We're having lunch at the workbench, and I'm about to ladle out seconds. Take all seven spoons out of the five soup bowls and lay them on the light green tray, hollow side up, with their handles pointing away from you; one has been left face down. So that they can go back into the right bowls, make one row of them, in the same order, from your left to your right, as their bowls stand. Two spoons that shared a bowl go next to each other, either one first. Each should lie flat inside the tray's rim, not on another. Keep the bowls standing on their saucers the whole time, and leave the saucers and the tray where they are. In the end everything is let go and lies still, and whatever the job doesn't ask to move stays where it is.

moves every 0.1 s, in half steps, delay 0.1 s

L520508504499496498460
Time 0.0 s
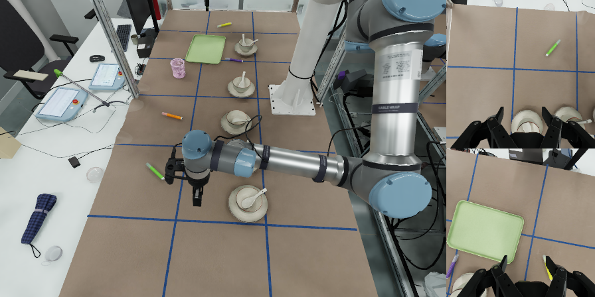C555 R470704715497600500488499599088 L476694337493600502504498600087

L539514511501492497460
L575528521500484494460
L605540528500476492490
L642552538499468490461
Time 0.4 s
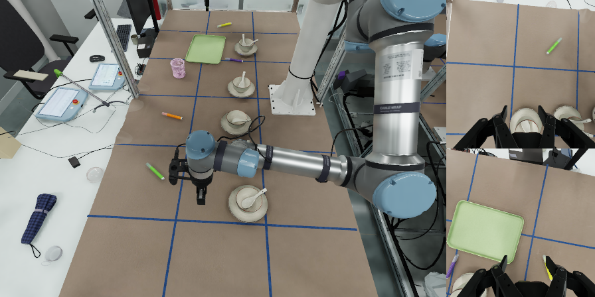C555 R470704715497600500488499599088 L481696338495600502500498600065

L670562544498462488476
L691570550498458488487
L703574554498456486486
L708574555498454486500
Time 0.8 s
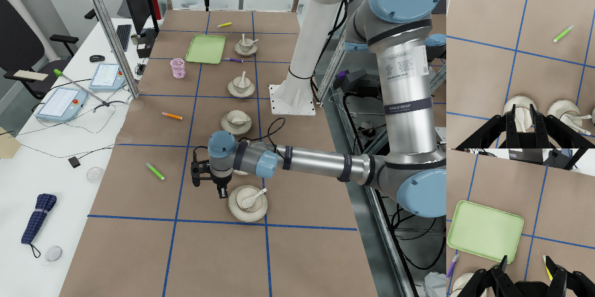C555 R470704715497600500488499599088 L500703343499600501485499599035

L708574555498454486500
L689566550498458486500
L671558545496462489500
L637546535497470490500
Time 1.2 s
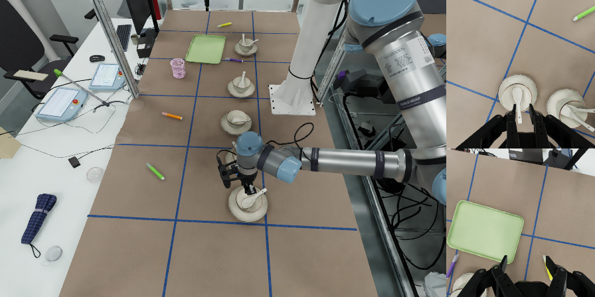C555 R470704715497600500488499599088 L526714350506600501465501594033

L609536527498476492500
L572522517498484494500
L545512511499490498500
L523506507
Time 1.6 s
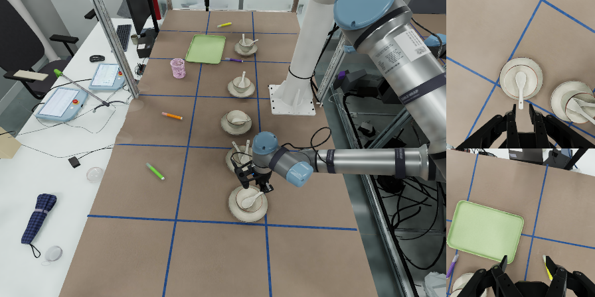C555 R470704715497600500488499599088 L538718353509600500457504590033

L512502505
L505500503
hold
hold
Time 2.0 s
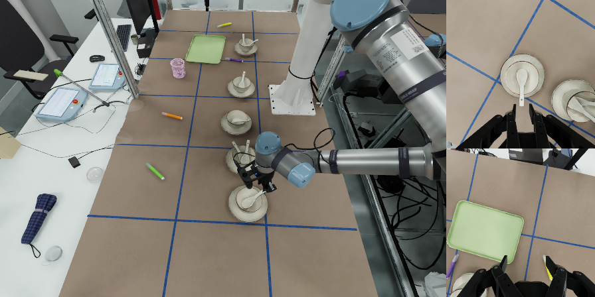C555 R470704715497600500488499599088 L540718353509600500456504590033

hold
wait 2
L506520500
L513540502504500501500
L518562503
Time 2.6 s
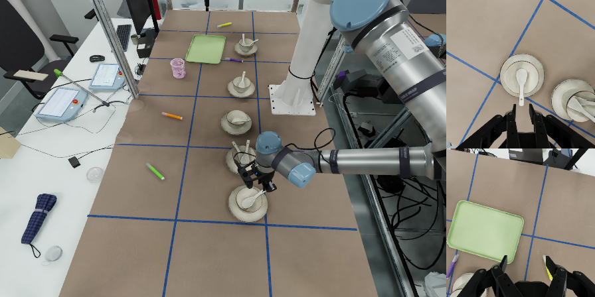C555 R470704715497600500488499599088 L540719354508600501456503590033

L520578502
L515576502
L509570503
L505550503
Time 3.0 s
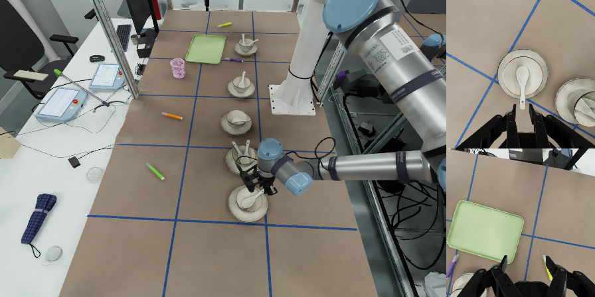C555 R470704715497600500488499599088 L543728354508600502456502590033

L503532501
L501518502503500501466
L501510502503500501466
L500506500503500501466
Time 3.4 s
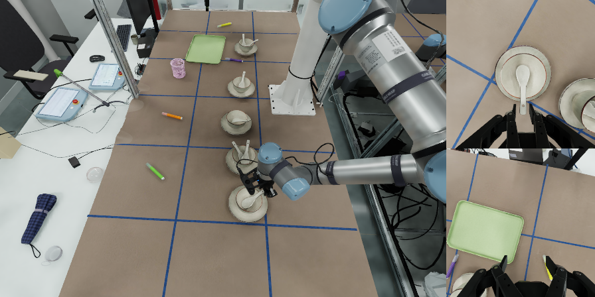C555 R470704715497600500488499599088 L543731354508600502456501590033

hold
R502498479500504500460 L500476500500500500480
R502496458497510499460 L500452500500500500483
R503494415497518499460 L500408500500500500483
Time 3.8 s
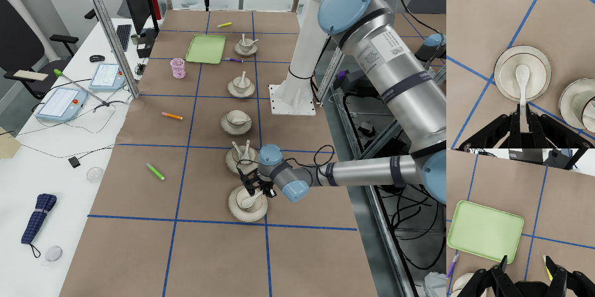C555 R470704715497600500488499599088 L543732354507600503456500590016

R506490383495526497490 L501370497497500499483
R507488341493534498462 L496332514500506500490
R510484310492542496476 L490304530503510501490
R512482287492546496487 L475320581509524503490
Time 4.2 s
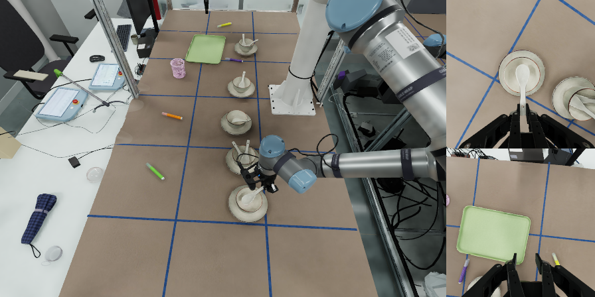C555 R470703702498600499498501600047 L542718354507600503456501590016

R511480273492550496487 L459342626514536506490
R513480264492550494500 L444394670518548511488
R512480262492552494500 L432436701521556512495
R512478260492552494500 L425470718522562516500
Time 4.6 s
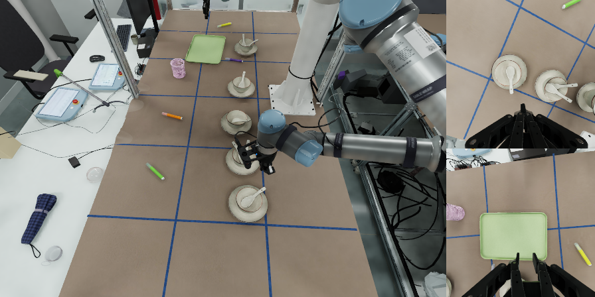C555 R471701673499600496521504598034 L536699370505600508471494596000

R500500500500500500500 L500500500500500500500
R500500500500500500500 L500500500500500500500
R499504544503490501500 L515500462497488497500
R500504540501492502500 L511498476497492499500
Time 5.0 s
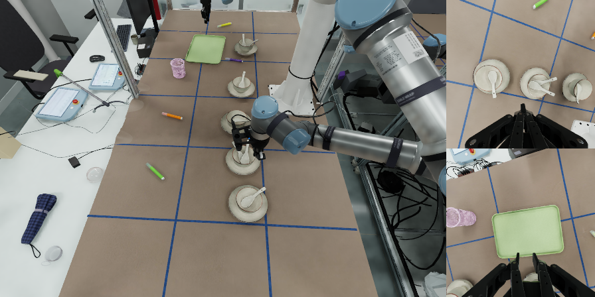C555 R472700663500600495528505596034 L533698378504599510479491597000

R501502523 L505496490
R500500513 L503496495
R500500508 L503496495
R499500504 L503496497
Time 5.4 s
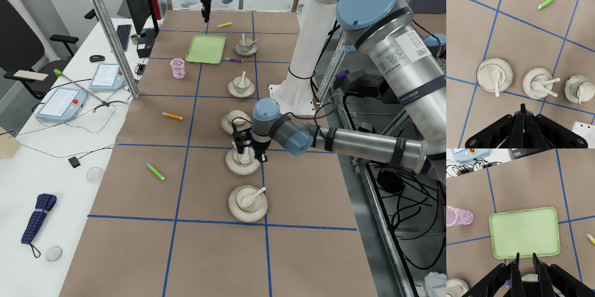C555 R472700665499600495526505596034 L534698377504599510478491597000

L501496497
hold
hold
hold
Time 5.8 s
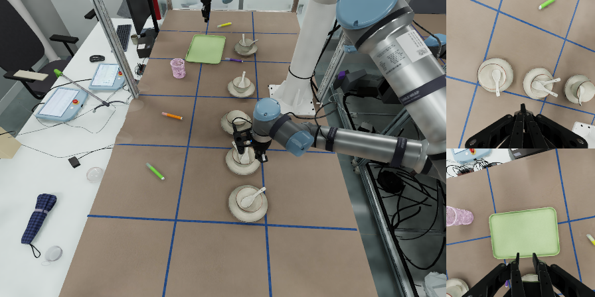C555 R472700665499600495526505596034 L534698377504599510477491597000

hold
hold
hold
L506516486499496498534
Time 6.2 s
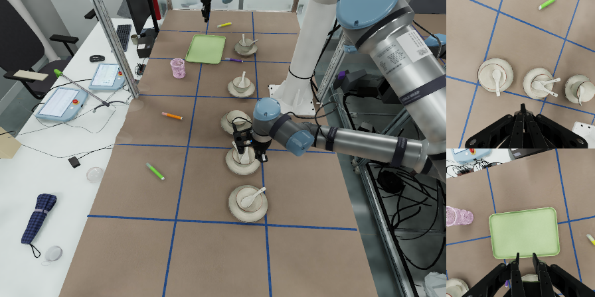C555 R472700665499600495526505596034 L534698377504599510477491597000

L511532469497490497534
L521560439494480494534
L531584411489470493534
L535598395487466493520
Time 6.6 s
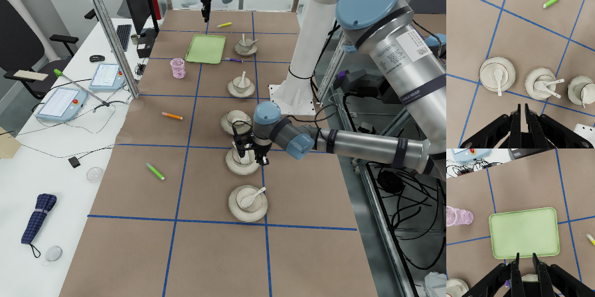C555 R472700666499600495526505596034 L536702372505600509472493596028

L539606388487464491505
L534594400487468493500
L530580415490472495500
L522554441492480496500
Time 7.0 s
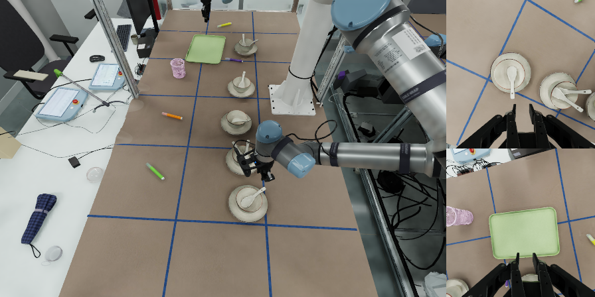C555 R472700666499600495526505596034 L539713361507600505460498592034

L513534462495488497500
L508518479497494499500
L505510488
L502506493
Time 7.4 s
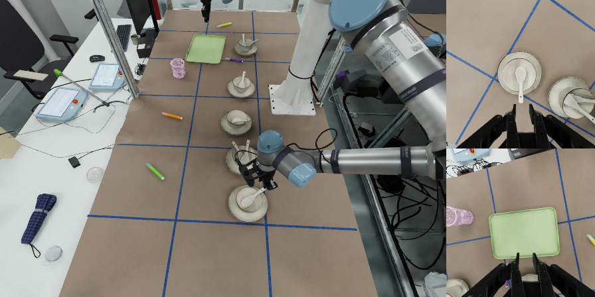C555 R472700665499600495526505596034 L541718356508600503455501589034

L501504496
hold
hold
hold
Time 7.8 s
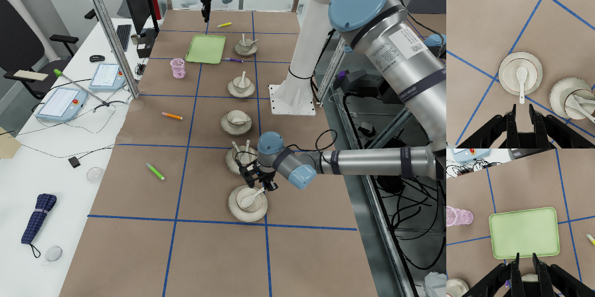C555 R472700665499600495526505596034 L541718355508600503454501589034

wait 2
L501518502503498501500
L503538503505498503500
L506562505505498503500
L506578505507498502500
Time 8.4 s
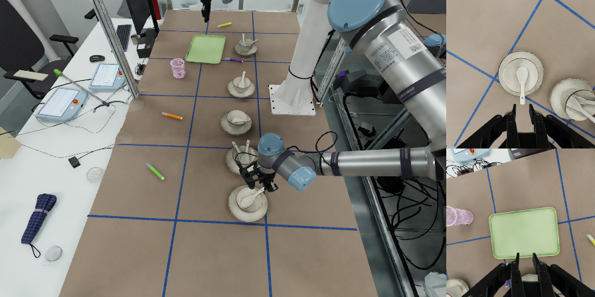C555 R472700665499600495526505596034 L542721355507600504454500589034

L504576505
L504568505
L502548506
L501530504
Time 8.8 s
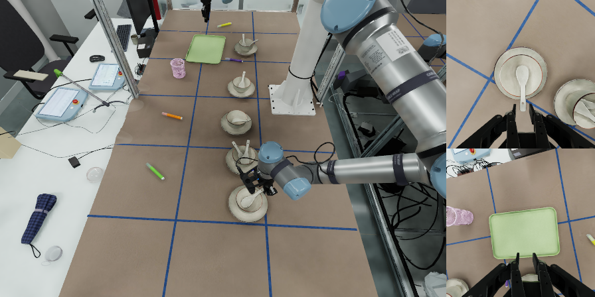C555 R472700665499600495526505596034 L542730355507600506453498588034

L501518504500500500466
L499508504500500500466
L499504503500500500466
hold
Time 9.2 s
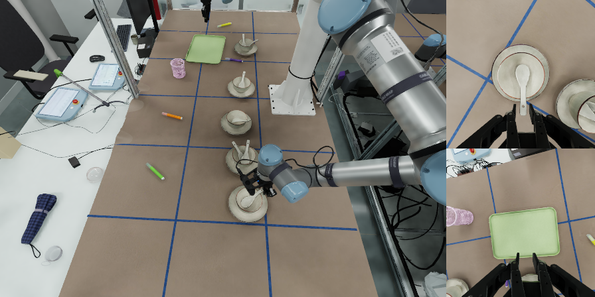C555 R472700665499600495526505596034 L542732356507600506453498588026

L498498501500500500480
L500498500500500500483
R504498478499506498500 L500476500500500500483
R509496453499510498500 L500454500500500500483
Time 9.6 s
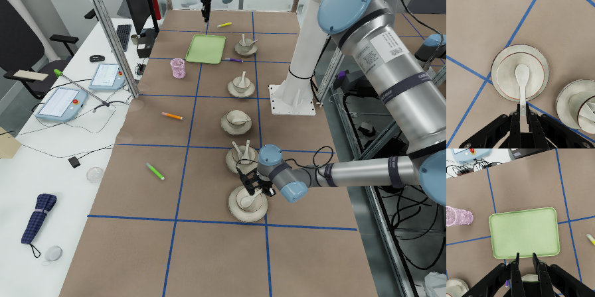C555 R472700665499600495526505596034 L542732356507600506453498588016

R516492409497520497500 L500412500
R523490371496528495500 L501378497
R531486329496538493500 L499340511500504500490
R536484298494544494500 L496312522503508501490
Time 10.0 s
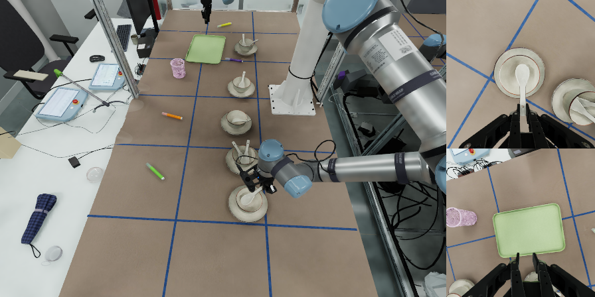C555 R473699656500600494533506594034 L542724356507600506453498588016

R542482276493550492500 L485322572508522504490
R544482262493552492500 L473340615513534507490
R546480256493554492500 L462390662516548512490
R547480253493554492500 L453434694519556515490
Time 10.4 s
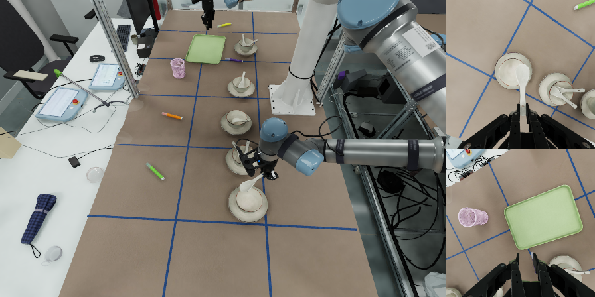C555 R478697631502600491551507586034 L540703363506600508460495592016

R547480251493554490500 L447470715522562516490
R548480251495554489500 L446494726522566518490
R548480249495554489500 L444506733523568520490
R548478249495554489500 L443514735522568523490
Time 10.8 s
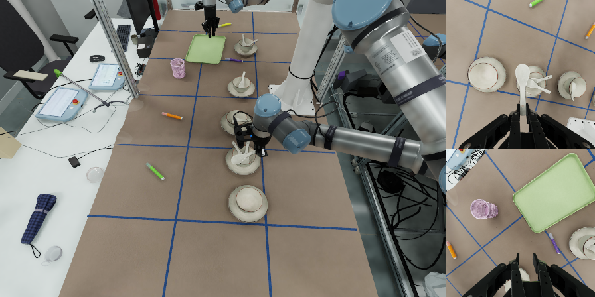C555 R483695597503599487571507570034 L533698391502599516488484598016

R548478249494556487500 L444516737522568523490
R548480251494556487500 L444516737520568525490
R547480253496554487500 L444516737519568528490
R546480256496554487500 L445518735519566528490
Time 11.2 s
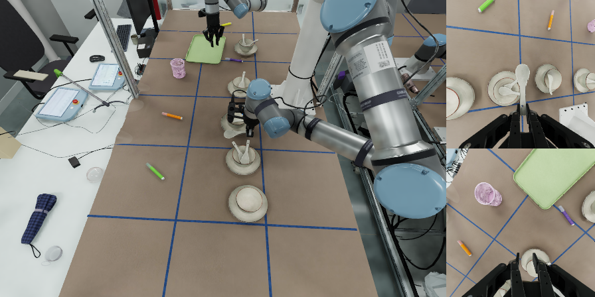C555 R488692571504599484584505555034 L526699416498597524514477596016

R544486275496548487500 L443518735518566530490
R539492295496544489500 L443518735518566530490
R530512346497532490500 L443518735516566533490
R523530390498522494500 L443518735514566533490
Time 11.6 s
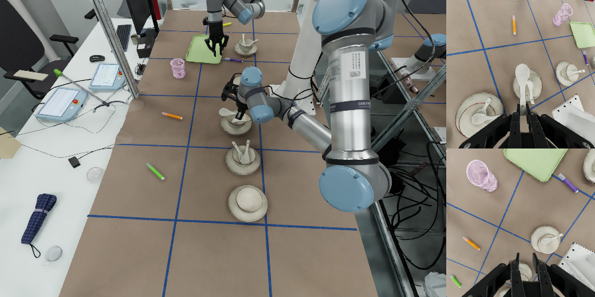C555 R494691541506598481594501535034 L518702447494594533546473584016

R515530433499514496500 L443518735515564535490
R508524464499508498500 L443518735513564536490
R505516482 L443518735514562538490
R501508491 L443518735512562540490
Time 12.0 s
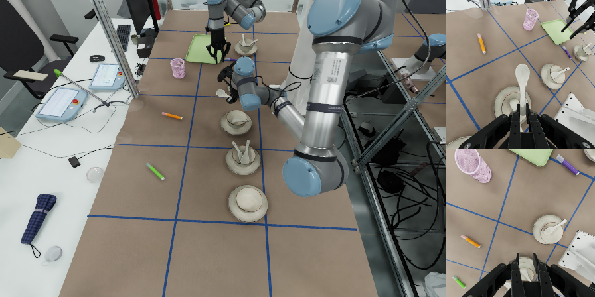C555 R495694533507598480596500529034 L511704475491591541571477567016

R501506496 L444518733512560540490
R501504497 L443518729510560541490
R499502498 L449516708510554539490
L453514688509548535490
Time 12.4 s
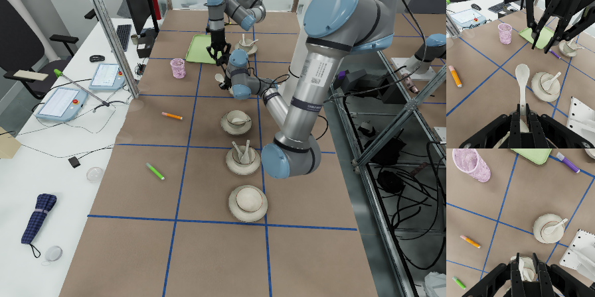C555 R496694533507598480596499529034 L505706500487587547586486549016

L463510652507538529490
L472508620505530524490
L483506581503520516490
L490504549503512510490
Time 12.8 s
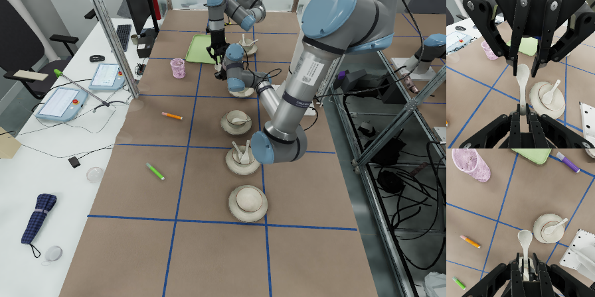C555 R495694532507598480596499529034 L500708519485584552594497533016

L496504526502506506490
L498502513
L500502506
hold
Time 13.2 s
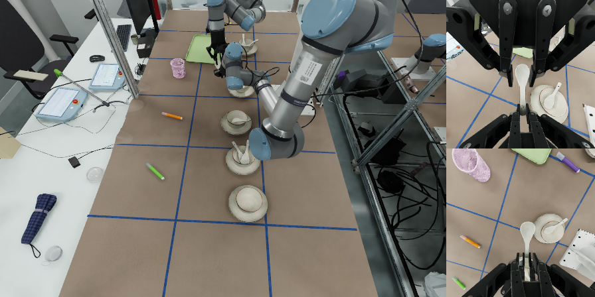C555 R495694532507598480596499529034 L499708524484583554596499529016

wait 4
R506520498503500497500
R511538496507500496500
R515562493508500493500
R518580490510500493500
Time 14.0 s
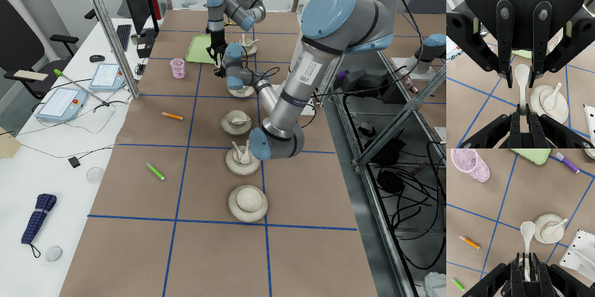C555 R496697532508598482596498529034 L499708524484583554596500529016

R515578489506500494500
R514572490505500496500
R510552491
R507536496
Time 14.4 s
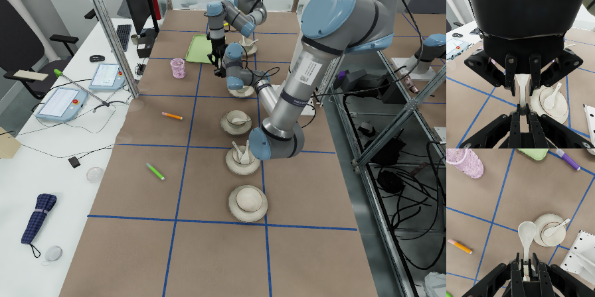C555 R497704531510598484596495529034 L499708524484583554596500529016

R504524499502500499466
R504514501502500499466
R503510501500500500466
R503508501
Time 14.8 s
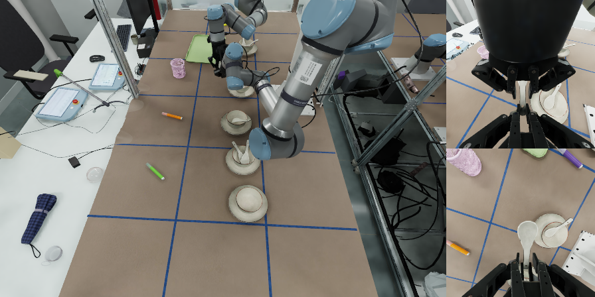C555 R498707531510598485596495529020 L499708524484583554596500529016

R503504501500500500481
R501504502500500500485
R501502502502500499485 L498498501500500500517
R501500502502500499485 L498498501500500500517
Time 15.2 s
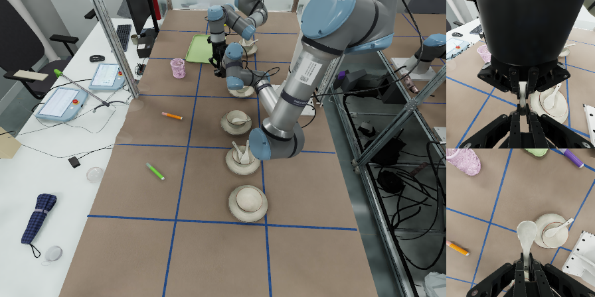C555 R498708531510598485596495529016 L499708524484583554596499529016

L498498501500500500517
L498498501500500500517
R493492517 L502480487500500500511
R486490536498502501490 L507464475
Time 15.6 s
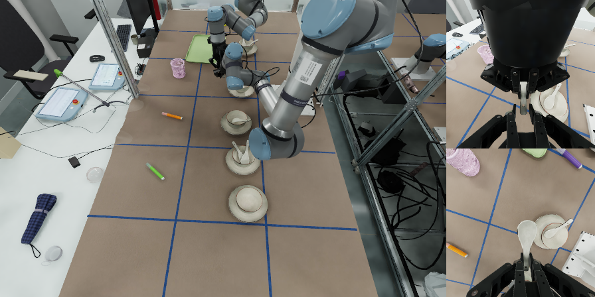C555 R498709531510598486596494529016 L499708524484583554596500529033

R471498574503522501490 L520460435497478484500
R453510607507544502490 L532466400495456470500
R437528643509574503490 L546486358493422452500
R424542668514598504490 L556506328493394437500
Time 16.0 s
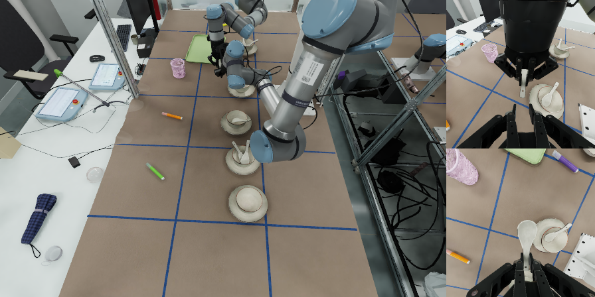C555 R495710540509599487598494518016 L501703516485585551592493539033

R416552687514616506490 L564522307491372430500
R409556700513626509490 L568532293490358428500
R407560707511630509490 L570536288489348430500
R406560711508634512490 L572538285488344433500
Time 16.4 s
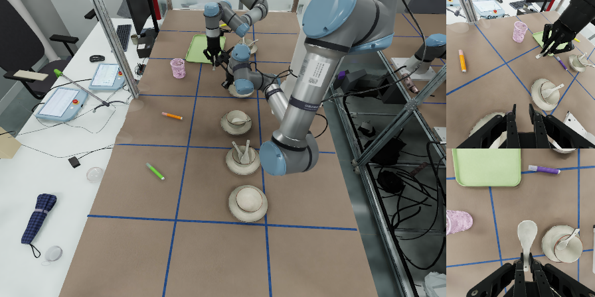C555 R485716563501600491595497470016 L508706492486591540553473580033

R406562711504634513490 L574540285486340440500
R405564714502636514490 L573540283485338444500
R405564714499636517490 L573540283485336450500
R405564714497636518490 L573540283483334457500
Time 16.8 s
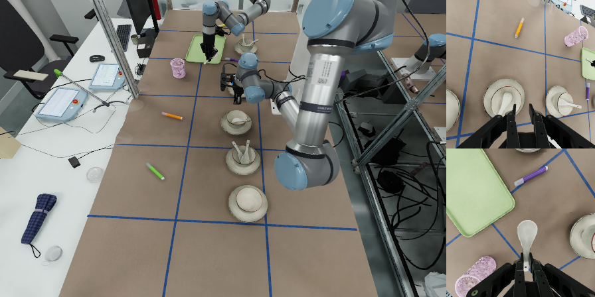C555 R475723585492600495570502429016 L516710470488595527494472596033

R406564711493634519490 L574540285482334464500
R407564709492632521490 L572538287480334470500
R418568682491614519490 L568534305483348478500
R431574657491598518490 L560532322483360484500
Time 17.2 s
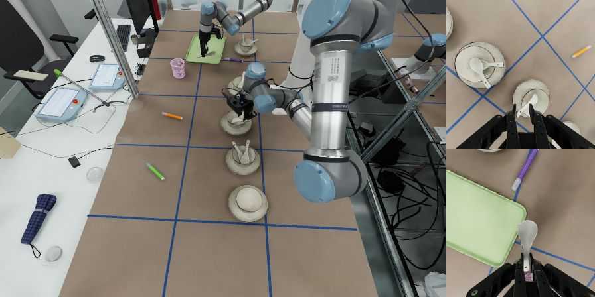C555 R463733613482598501515504401016 L525715441491599510424486564033

R453574611493568513490 L550526357484388490500
R469572570495542510490 L540520387487412493500
R481552541495524506490 L527514425492442496500
R489534520497512503490 L517508453495464497500
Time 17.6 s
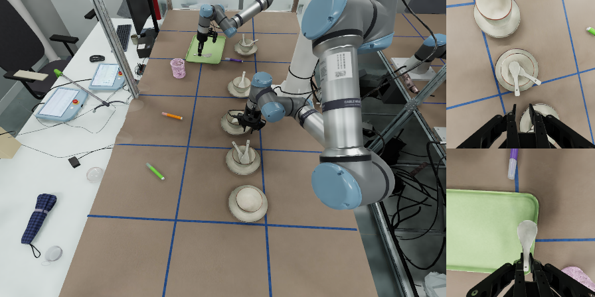C555 R457740625478598504489501401016 L530718426492600501404492528033

R496520508 L511504474497480499500
R499508503 L507502487497490499500
L505502494
L505502496
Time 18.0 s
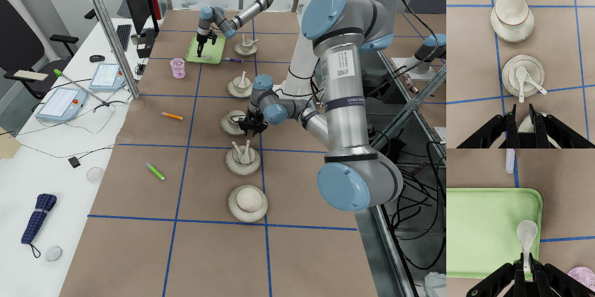C555 R457744627478597504485500401016 L531718422493600499402493516033

L503502497
hold
hold
hold
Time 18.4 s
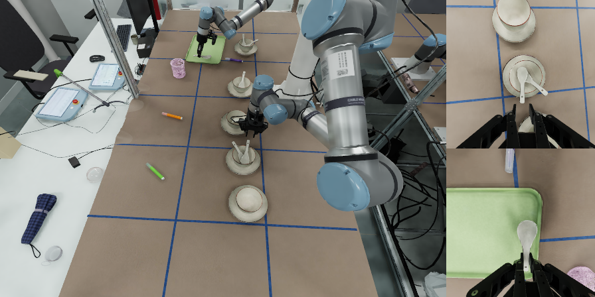C555 R457744626478597503485500401016 L532719422493600498401493516033

hold
R500508500500500494490 L497520499503500503500
R502514499501498489490 L497540497506498506500
R502526499499498484490 L494564495509498508500
R501534497499498482490 L492580496509496508500
R499534498500500485490 L492578496506498506500
R499532498499500490490 L493570498504498505500
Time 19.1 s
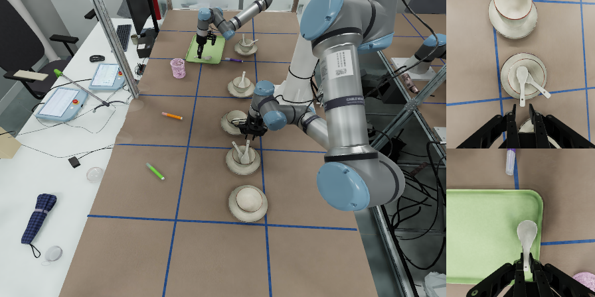C555 R457747626484599503486501401016 L531726421490599501402490515033

R498522501 L495550497
R498514501 L496532501
R497508499500500500514 L497518503502500499466
R497504499500500500513 L499510503502500499466
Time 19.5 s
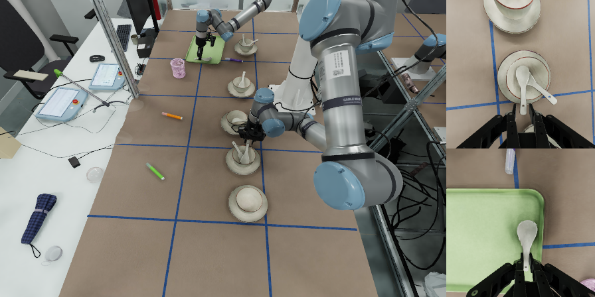C555 R457750627487599503485501401016 L531731421489599502402489514033

R499502496500500500513 L499504503502500499466
R499500498500500500513
R499498498500500500506 L498500501500500500480
L498500501500500500483
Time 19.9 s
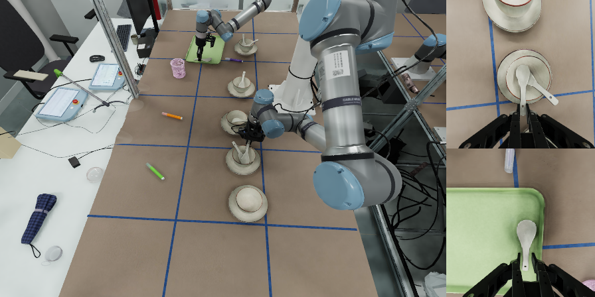C555 R457750626487599503486501401029 L531732421489599502402489514016

R500478500 L498476501500500500483
R500456500 L498452501500500500483
R513430475499492503506 L500408500
R524410455497486503506 L499370498
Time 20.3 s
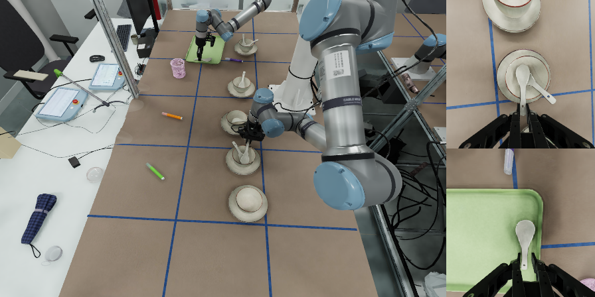C555 R457749626487599503486501401029 L530730421489599502402489514016

R547402414495472506506 L494332514502486499490
R565398379494462506506 L489304533503474497490
R581396349492452509500 L472326586510438493490
R592398331490448509500 L458354634515404487490
